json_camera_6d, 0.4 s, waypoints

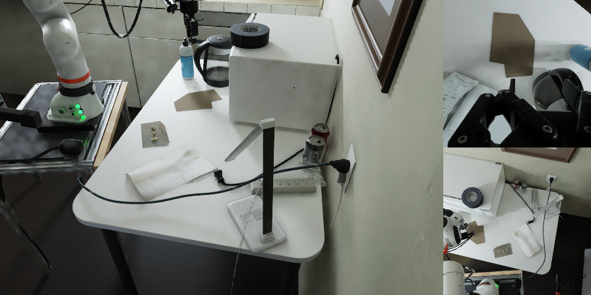R -126 -457 1340, 1 74 67, -31 -64 70, 70. Camera 795, 0 -76 -64
{"arm": {"position": [-0.126, -0.457, 1.340], "rotation": [-0.951, 0.216, -0.219, -0.308, -0.640, 0.705], "gripper": 0.070}}

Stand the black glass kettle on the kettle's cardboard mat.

{"arm": {"position": [-0.087, -0.527, 1.429], "rotation": [-0.914, 0.258, -0.313, -0.406, -0.592, 0.696], "gripper": 0.070}}
